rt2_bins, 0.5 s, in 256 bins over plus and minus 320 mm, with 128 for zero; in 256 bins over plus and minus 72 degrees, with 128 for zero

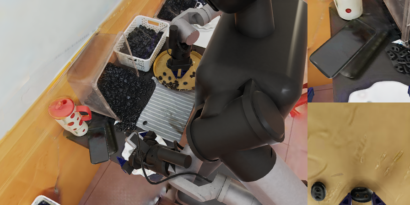R 214 -249 19, -1 0 -100, -87 -50 0, 23. L 258 217 117, 83 -12 -54, -17 -99 -3, 103. Camera 59 419 879, 21 -47 -86, -91 -41 0

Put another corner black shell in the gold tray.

0 128 128 128 128 127 128 162 128 128 128 128 128 128 0
